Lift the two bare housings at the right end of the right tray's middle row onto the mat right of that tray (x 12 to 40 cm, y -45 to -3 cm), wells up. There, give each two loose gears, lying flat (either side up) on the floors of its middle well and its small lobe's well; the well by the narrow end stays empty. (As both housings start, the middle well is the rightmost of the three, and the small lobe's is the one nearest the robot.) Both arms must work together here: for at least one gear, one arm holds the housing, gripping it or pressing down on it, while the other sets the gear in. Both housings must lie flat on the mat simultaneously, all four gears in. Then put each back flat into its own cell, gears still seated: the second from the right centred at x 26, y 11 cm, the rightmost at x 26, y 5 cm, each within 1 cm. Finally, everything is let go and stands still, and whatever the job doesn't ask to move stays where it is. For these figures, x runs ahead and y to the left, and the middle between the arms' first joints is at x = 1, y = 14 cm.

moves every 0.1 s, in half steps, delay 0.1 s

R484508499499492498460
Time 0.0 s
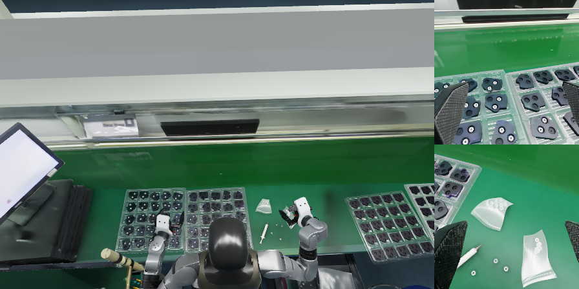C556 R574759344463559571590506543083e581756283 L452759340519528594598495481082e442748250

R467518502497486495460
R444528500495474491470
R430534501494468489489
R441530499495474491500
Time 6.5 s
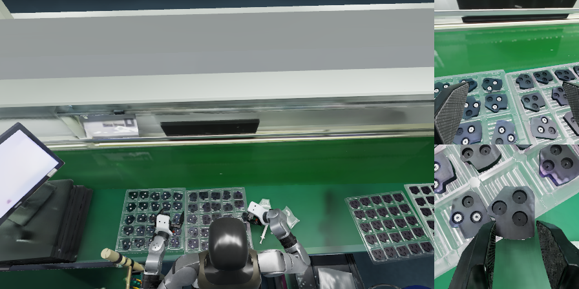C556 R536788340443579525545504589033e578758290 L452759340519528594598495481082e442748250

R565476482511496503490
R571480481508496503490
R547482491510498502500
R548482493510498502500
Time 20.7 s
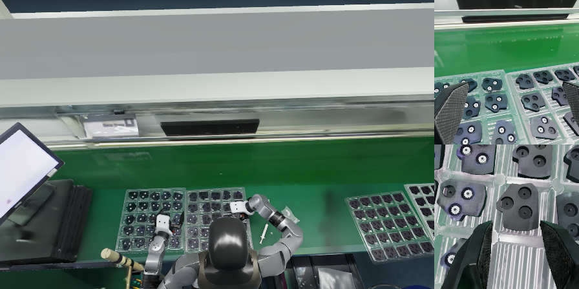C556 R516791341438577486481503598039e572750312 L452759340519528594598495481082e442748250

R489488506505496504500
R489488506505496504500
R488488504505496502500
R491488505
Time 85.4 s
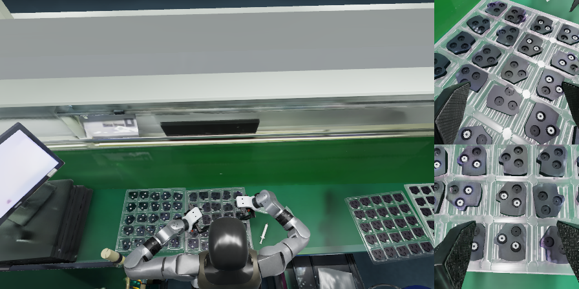C556 R521781345436577492489501599068e577745311 L487776337569557544555499416081e428736281

hold
hold
hold
hold
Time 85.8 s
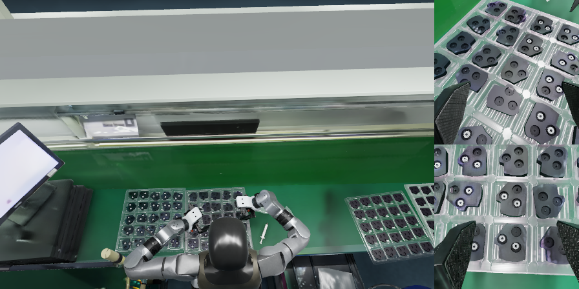C556 R521780344436577492489501599068e577745311 L487776337569557544555499416081e428736281

hold
hold
hold
hold
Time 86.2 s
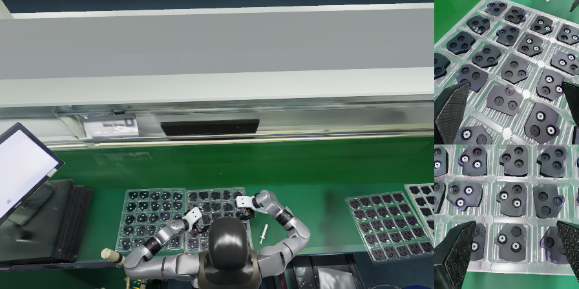C556 R521780344436577492489501599068e577745311 L487776337569557544555499416081e428736281

hold
hold
hold
hold
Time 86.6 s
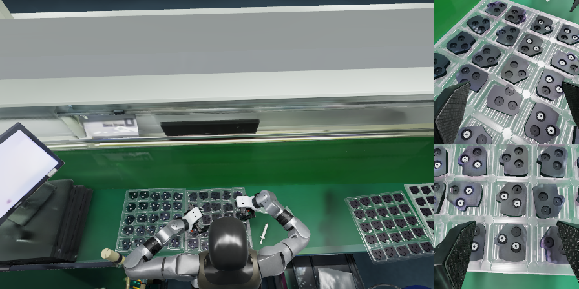C556 R521780344436577492489501599068e577745311 L487776337569557544555499416081e428736281

done
